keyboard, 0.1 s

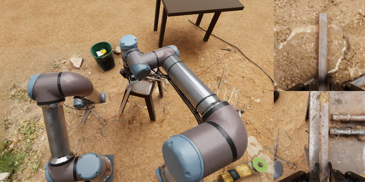R -37 749 532, 0 100 4, 95 1 -31, 19. L -447 1205 599, -9 100 -2, 70 8 71, 19. Camera 806, -1 85 52, 100 1 0

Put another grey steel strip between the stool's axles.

R> x19 L> x18
